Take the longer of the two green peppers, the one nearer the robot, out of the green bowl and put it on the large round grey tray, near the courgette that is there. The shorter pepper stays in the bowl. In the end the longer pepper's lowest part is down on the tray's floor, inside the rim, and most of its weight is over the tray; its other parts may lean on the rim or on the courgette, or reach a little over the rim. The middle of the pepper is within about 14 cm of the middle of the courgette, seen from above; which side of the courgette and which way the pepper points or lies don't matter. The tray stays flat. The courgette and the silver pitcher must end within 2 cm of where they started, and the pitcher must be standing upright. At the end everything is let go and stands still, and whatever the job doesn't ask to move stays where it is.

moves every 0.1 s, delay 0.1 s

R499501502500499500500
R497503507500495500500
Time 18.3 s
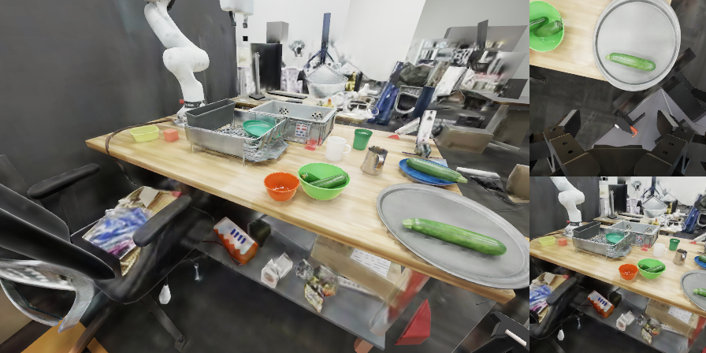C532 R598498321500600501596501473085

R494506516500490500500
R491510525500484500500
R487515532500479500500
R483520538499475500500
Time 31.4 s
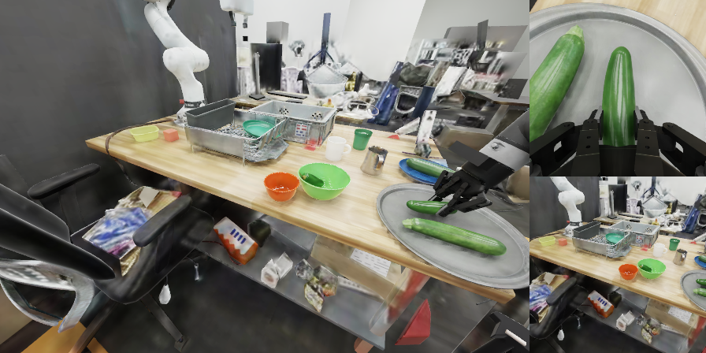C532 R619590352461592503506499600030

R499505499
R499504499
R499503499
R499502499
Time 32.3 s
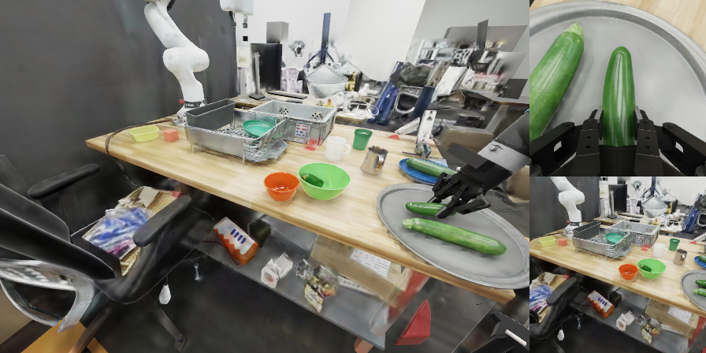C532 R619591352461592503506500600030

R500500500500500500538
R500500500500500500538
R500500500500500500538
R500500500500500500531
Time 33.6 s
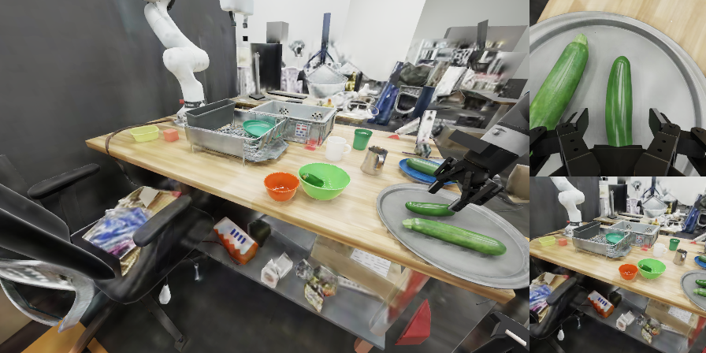C532 R619575352472596500506501600068

R500444497501500490500
R500471498501500495500
R501491500
R501498502
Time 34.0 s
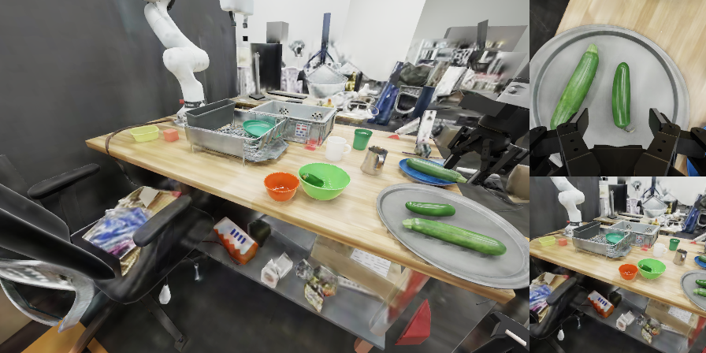C532 R619562351480598501506501600068

R501498501
R501498501
hold
hold
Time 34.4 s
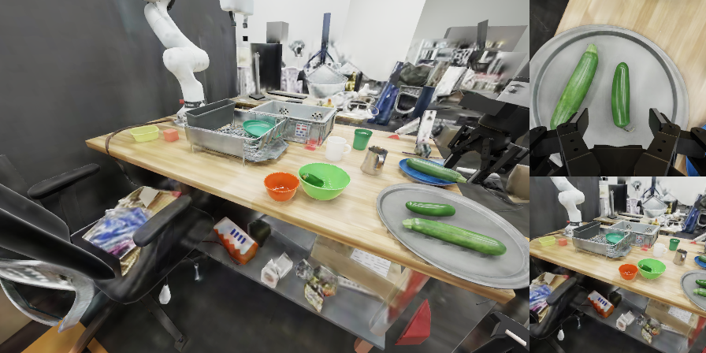C532 R619562352480598501506500600068

hold
hold
hold
hold
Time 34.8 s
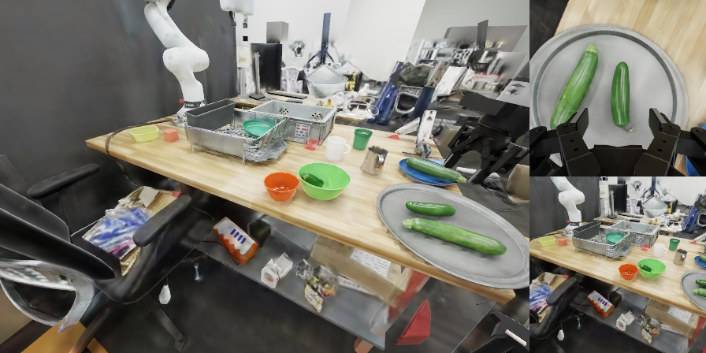C532 R619561352480598501506500600068

hold
hold
hold
hold
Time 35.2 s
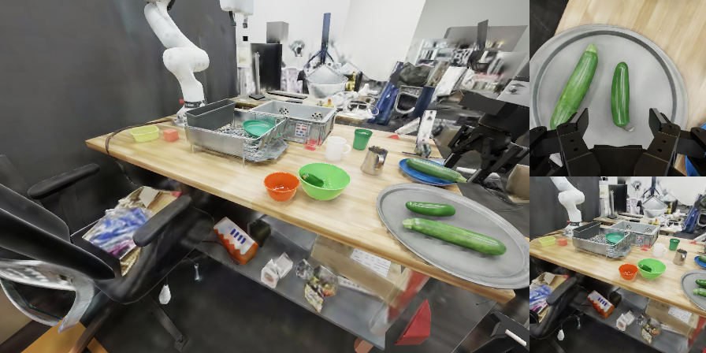C532 R619561352480598501506500600068

done
